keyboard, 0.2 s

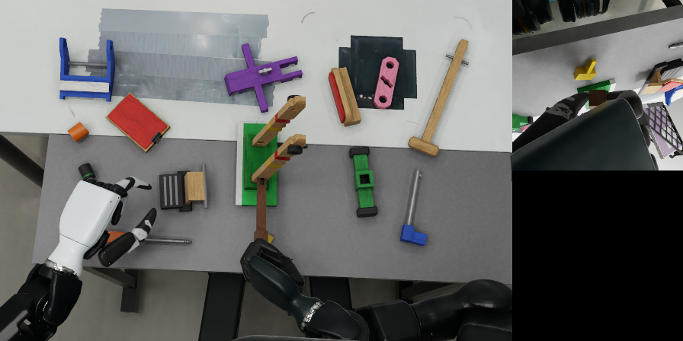R 7 1091 166, -16 68 72, -96 -27 4, 19, tips -12 75 196, -5 113 194, -15 81 136, -37 91 130, -58 103 126. L -173 1019 232, 90 32 31, -15 -43 89, 30, tips 17 56 192, 26 140 188, 33 95 136, 54 101 128, 77 112 122. Camera 1140, 0 96 26, 100 0 0

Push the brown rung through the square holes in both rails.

R> d1 r1 w19 x19 L> z6
